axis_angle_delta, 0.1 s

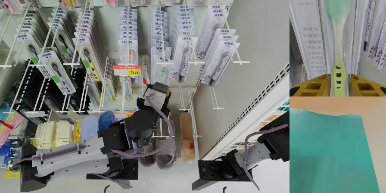R 270 -508 789, 83 -1 -56, -3 -100 -2, 94. L 198 40 811, 93 -36 -1, -36 -93 -2, 18. Camera -151 80 1371, 49 2 -87, 1 -100 -2

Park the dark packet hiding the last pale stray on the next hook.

right position: 0.0 0.0 0.0; rotation: -0.55 -0.66 0.51 0.1; gripper: 9.4
left position: 0.5 -0.5 0.0; rotation: 0.00 0.00 -1.00 3.0; gripper: 0.0
